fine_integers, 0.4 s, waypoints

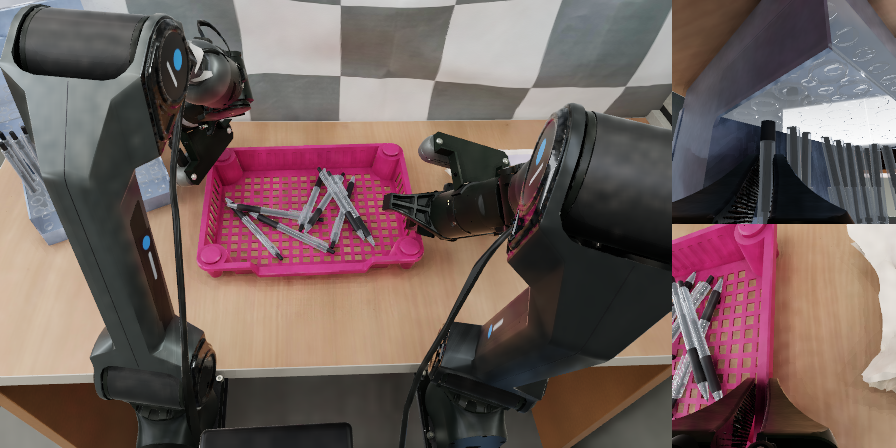R 239 -132 44, 50 34 -80, 4 -93 -37, 7. L 362 270 95, 31 74 -59, -93 38 -2, 9. Camera -192 1 581, 62 -3 -78, -2 -100 2
23938,-13169,4355,-26673,882,-7234,701,36224,27044,9521,-12786,18895,6260,883

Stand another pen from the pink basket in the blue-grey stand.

23655,-13131,4063,-26687,915,-6984,108,35885,27101,8422,-12915,18999,6186,336
